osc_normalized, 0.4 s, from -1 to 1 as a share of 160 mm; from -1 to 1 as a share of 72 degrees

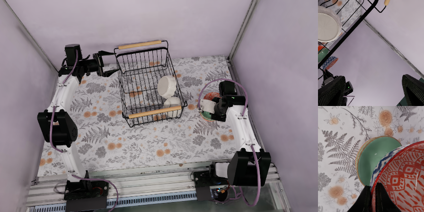R 281 -329 156, 33 3 -94, 90 -29 31, 5. L 523 127 295, 35 -90 -25, 70 7 71, 70. Camera -128 -38 1000, 48 -3 -87, -9 -100 -2

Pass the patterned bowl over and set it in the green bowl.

[0.021, -0.007, -0.241, -0.001, 0.001, -0.002, 0.99, 0.000, 0.000, 0.000, 0.000, 0.000, 0.000, -0.50]
